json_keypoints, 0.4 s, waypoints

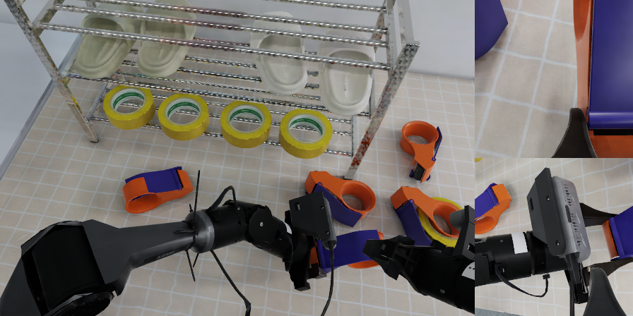R 223 -173 248, 44 50 -74, -3 -82 -57, 36. L 259 -105 78, 10 -61 -78, -98 -22 5, 57. Camera 13 2 768, 54 10 -84, 18 -98 0
{"right": {"points": [169.5, -232.9, 337.0, 223.4, -149.7, 263.8, 221.7, -196.0, 231.6]}, "left": {"points": [247.4, -31.5, 172.1, 221.9, -113.2, 79.7, 296.6, -96.6, 76.2]}}

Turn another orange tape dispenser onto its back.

{"right": {"points": [168.2, -232.4, 337.0, 221.6, -149.0, 263.9, 220.4, -194.3, 232.2]}, "left": {"points": [245.5, 41.7, 247.2, 231.6, -59.8, 182.2, 263.4, -50.5, 170.5]}}
